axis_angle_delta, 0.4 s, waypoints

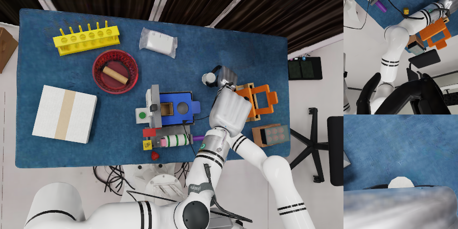R 573 -154 32, 24 44 -87, 88 -48 0, 44, tips -12 93 124, -29 129 147, -26 72 85, -38 80 64, -56 81 57. L 378 -51 390, -26 -63 -74, 86 -49 12, 71, tips 29 84 125, 48 147 139, 41 79 83, 54 82 67, 68 86 54. Camera 348 258 949, 6 -25 -97, 0 -97 25

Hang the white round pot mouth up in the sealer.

right position: -0.6 0.6 4.5; rotation: 0.94 0.21 -0.27 7.6; gripper: 2.3; index: 0.0 0.0 0.0
left position: 0.0 0.0 -4.7; rotation: -0.47 -0.86 0.19 0.1; gripper: 7.8; thumb: 0.0 0.1 0.0; index: 0.0 -0.1 0.0; middle: 0.0 0.0 0.0; little: 0.0 0.0 0.0
